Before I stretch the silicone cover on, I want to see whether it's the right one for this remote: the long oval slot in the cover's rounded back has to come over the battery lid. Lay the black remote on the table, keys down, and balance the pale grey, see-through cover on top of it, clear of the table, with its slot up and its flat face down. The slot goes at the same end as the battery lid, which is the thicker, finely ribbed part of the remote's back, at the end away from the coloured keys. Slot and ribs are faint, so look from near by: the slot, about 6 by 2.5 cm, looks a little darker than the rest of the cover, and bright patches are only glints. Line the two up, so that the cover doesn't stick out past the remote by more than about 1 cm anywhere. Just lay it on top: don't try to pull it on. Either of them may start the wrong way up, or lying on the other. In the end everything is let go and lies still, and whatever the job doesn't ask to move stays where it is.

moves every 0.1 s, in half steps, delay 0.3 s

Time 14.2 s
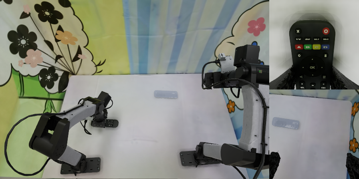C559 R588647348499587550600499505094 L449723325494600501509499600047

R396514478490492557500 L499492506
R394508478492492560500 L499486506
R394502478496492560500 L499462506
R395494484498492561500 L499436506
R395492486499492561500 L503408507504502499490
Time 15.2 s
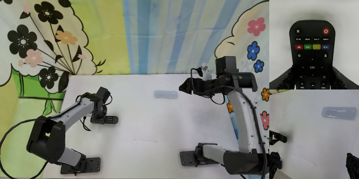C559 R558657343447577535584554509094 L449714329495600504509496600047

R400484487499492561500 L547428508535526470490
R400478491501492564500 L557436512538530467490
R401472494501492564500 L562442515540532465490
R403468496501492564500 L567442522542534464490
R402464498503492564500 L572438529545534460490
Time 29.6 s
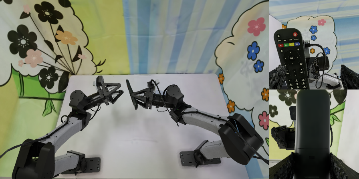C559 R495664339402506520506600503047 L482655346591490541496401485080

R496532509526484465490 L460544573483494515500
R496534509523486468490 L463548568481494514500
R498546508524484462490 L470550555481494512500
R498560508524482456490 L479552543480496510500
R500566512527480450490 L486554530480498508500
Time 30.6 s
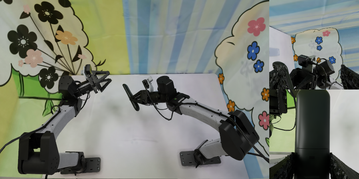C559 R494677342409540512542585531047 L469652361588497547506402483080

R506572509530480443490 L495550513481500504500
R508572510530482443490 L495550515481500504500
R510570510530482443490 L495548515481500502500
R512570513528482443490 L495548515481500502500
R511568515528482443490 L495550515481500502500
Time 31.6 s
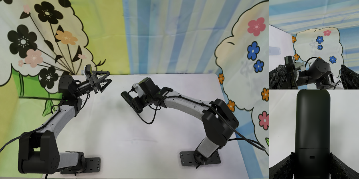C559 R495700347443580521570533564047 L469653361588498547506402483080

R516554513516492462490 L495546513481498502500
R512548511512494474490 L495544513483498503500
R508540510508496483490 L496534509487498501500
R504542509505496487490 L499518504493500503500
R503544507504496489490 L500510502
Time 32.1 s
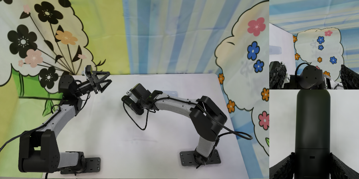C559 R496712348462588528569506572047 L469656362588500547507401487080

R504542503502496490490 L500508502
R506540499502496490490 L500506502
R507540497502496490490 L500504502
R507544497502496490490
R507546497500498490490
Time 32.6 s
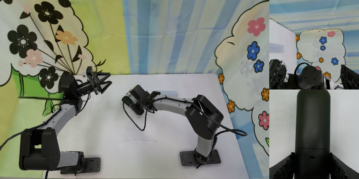C559 R496715349465589530569503572047 L469659363588502547508401491080

R505542497500498490490
R505538497500498492490
R505532497500498492490
R507530495500498492490
R507530495500498490490
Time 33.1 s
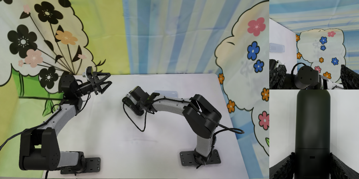C559 R496719349465589531569502573047 L469659363588503547508401491080

R507528495500498490490
R509528494500498490490
R509528494500498490490
R509530494498498489490
R507528495498498489490
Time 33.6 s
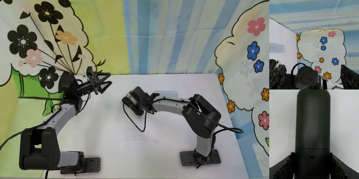C559 R496719350465588531569502573047 L469659363588503547508401491080

R507526495500498492490
R507526495500498492490
R507526495500498492490
R508526493498498489490
R508526493498498489490
R508524493498498491490
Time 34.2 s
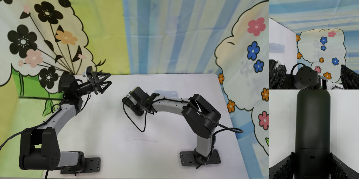C559 R496719350465588531569502573047 L469659363588503547508401491080

R507518495500498492490
R507516495500498492490
R507516495500498492490
R507516495500498492490
R507516495499498494490
R507516495499498494490
R507516495499498494490
R507516497499498494490
R507516497499498494490
R505516495499498494490
R505514497499498494490
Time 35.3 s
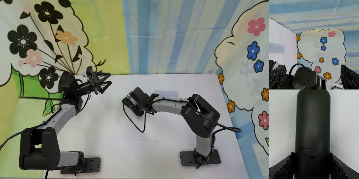C559 R496721349466589531569501573047 L469659363588503547508401491080

R505514497499498494490
R505512497
R505512497
R505512497
R505512497
R505512497499498496534
R505512497499498496534
R505510497499498496523
R505510497
R505510497
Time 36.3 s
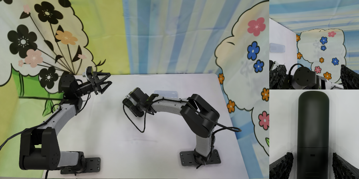C559 R497721349466589531568500573068 L469659363588503547508401491080

R505510497
R505510497
R505510497
R505508497
R503504496
R503496496
R503492496
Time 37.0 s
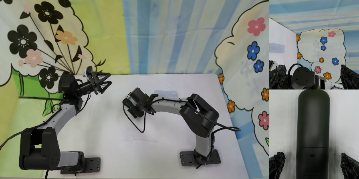C559 R497722349467589531568500573080 L469659363588503547508401491080

R505468495
R508446491
R517412487
R521376488
R538370502500492498500
R559386512498484491500
R581430521491476484500
R597462522486472479500
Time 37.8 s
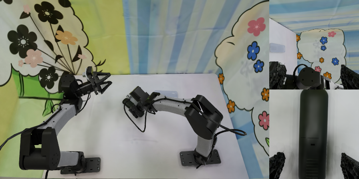C559 R499715347469590529567499574080 L469659363588503547508401491080

R585472514484468480500
R576472510483464482500
R571474513483462482500
R568486508481464484500
R576494510479464481500
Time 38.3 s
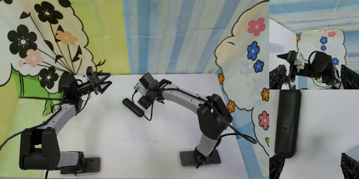C559 R513705356475593526559493581080 L469659363588503547508401491080

R578494506477462481500
R571492505479464483500
R572488507479464483500
R576490506477464483500
R573490505477468483500
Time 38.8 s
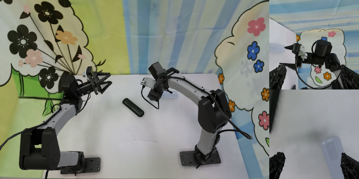C559 R527703364483597519542490590080 L469659363588503547508401491080

R575492503477468483500
R570492498479470481500
R564492495479474483500
R559492492481478484500
R544490483482484488500
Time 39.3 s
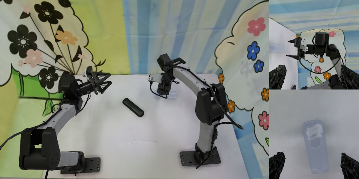C559 R539702372490599511524492597080 L469659363588503547508401491080

R537496479484488490500
R533500478483490492500
R532504484485492493500
R531504486485494493500
R531502486487496493500
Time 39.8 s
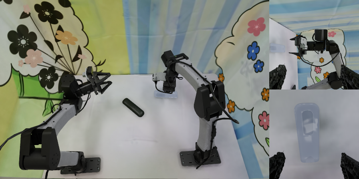C559 R547703375496600507512494599080 L469659363588503547508401491080

R524496485487498495500
R520500482489500496500
R516504481488500498500
R515504479488502498500
R513504478488502498500
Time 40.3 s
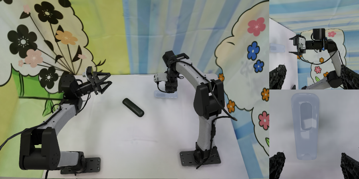C559 R550705376499600505507495600080 L469659363588503547508401491080

R513504478488502498500
R513504478488502498500
R513504478488502498500
R513504478488502500500
R513504478488502500500
R513504478488502500500
R511504478488502500500
R509504477488502500500
R508504479488502500500
R506502483490502498500
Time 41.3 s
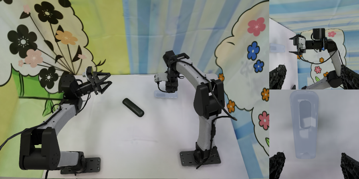C559 R551705376499600505507495600080 L469659363588503547508401491080

R503500486494502499500
R502498490
R500496490
R500496490
R500496490
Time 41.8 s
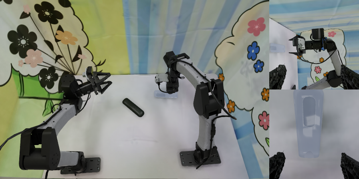C559 R552706374500600502507498600080 L469659363588503547508401491080

R500496490
R500496490
R500498490
R500496490
R500496492
R502496492
R502498492
R501496494
R501498494
R500506492
R500516490
R500540488
R499552494
R494542507507500504500
R490534518511500506500
R489528524513500507500
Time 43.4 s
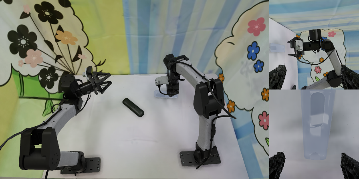C559 R553710370502600496507504600080 L469659363588503547508401491080

R490532520511502506500
R490528518509502506500
R488526518509500504500
R488524518507500504500
R491526514505500503500
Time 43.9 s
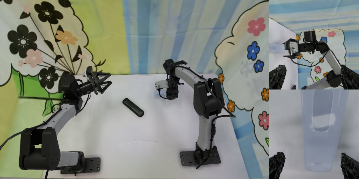C559 R553717369502600497507503600080 L469659363588503547508401491080

R491528512505502503500
R492524511505502503500
R492522511505500503500
R491514514505500505500
R491512512505502505500
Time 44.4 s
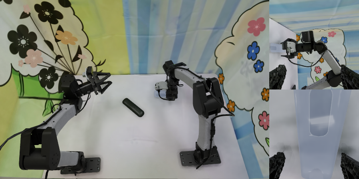C559 R553721370502600498507502600080 L469659363588503547508401491080

R491510512
R492508511
R492508511
R490508510
R490508508
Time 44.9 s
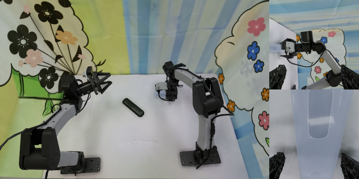C559 R553722370502600498507502600080 L469659363588503547508401491080

R490508508
R492508509
R492508509
R490508508
R490508508
R492508509
R490508508
R490508508
R492508509
R492508509
R490508508
R490508508
R492508509
R492508509
R490508508
R490508508
R490508508
R492508509
R491510512504500503460 L502500492496500499511
R491512512504500503460 L503498484490502498511
R491510512504500503479 L510498463478504499506
R492510511504500503489 L516494444465508499500
R494510511504500503489 L524488425458510497500
R494508511504500503489 L525488417451512498500
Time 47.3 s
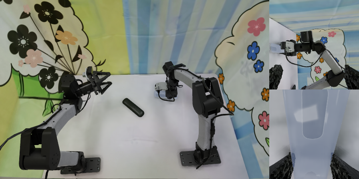C559 R553723371501600499507501600052 L469659363588504547508401493090

R494504511 L530494414446514497500
R492498511 L531500412441514498500
R492474511 L529502410439514498500
R492450511 L528502406439514498500
R490420510505500505490 L527502408441514498500
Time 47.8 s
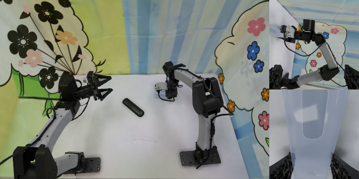C559 R553723371501600499507501600052 L472657352590513542508401514090

R487396505507498508490 L525500409443514498500
R488408500505498507490 L519500430455510499500
R474408486511494517490 L514500442464508499500
R457406479519488526490 L511500449470506498500
R443406472527484538490 L509496457478506497500
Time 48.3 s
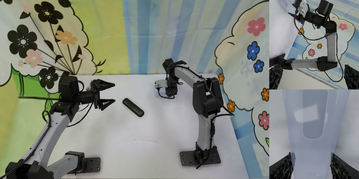C559 R553717372501600499507501600052 L476656339593523530509410542090

R429412469532478543490 L507492467486506497500
R417422479537476549490 L508490473493506496500
R409426487540474551490 L507488475495506497500
R408426491544474552490 L507488477496506497500
R406420493546474555490 L507488477496506497500
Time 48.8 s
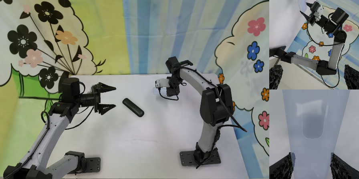C559 R548706366488599506503494600052 L477657334593527526509416553090

R403414496548474555490 L507488477496506497500
R403410496549474557490 L507488477496506497500
R403410496549474557490 L507488477496506497500
R404406492549474557490 L507488477496506497500
R403400494549474557490 L506490481
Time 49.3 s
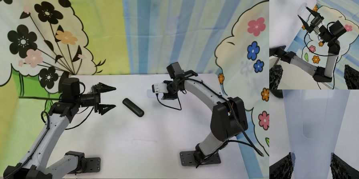C559 R536699359463591519494478597052 L477657334593527526509416554090

R404396492549474559490 L503492486
R406392491549474561490 L501498494
R406392489549476561490
R407386487548476563490
R407380485550476564490
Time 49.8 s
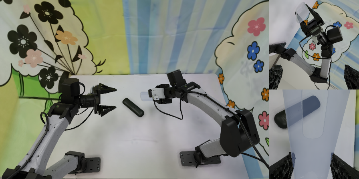C559 R523693353439574528489458590052 L478656332594526523510417554090

R410374481550476564490
R412370480552474566490
R417368477552474564490
R425368478549476561490
R439378481542480554490
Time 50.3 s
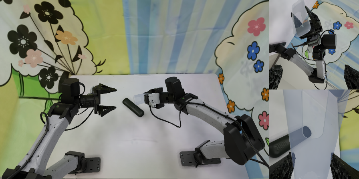C559 R510687348419551530492440580052 L478656332594526523510417555090

R446394483537484549490
R457412483530486541490
R463422480527486536490
R469422483526488534490
R473426482524488532490
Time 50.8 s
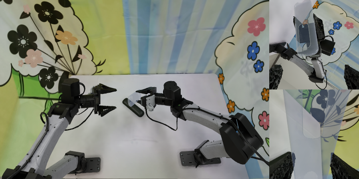C559 R499677345407525528501426567052 L478656331594526523510417555090

R477432483521490527490
R479438481519490524490
R479438481519490524490
R479442481517490524490
R485448483516490522490
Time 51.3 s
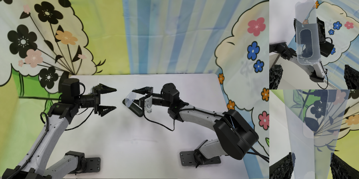C559 R495672344404513526506421561052 L478656331594526523510417555090

R491450484514492519490
R493452484513494517490
R495454487511494517490
R495456487511494515490
R495456487511494515490
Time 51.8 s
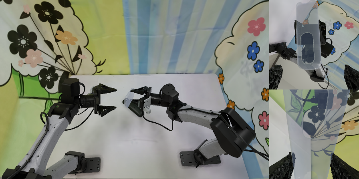C559 R493671343403508524508419558052 L478656331594526523510417555090

R495458487509494514490
R495458487509494514490
R495458487509494514490
R495458487511494515490
R495458487511494515490
R496462489510496512490
R496466489508496512490
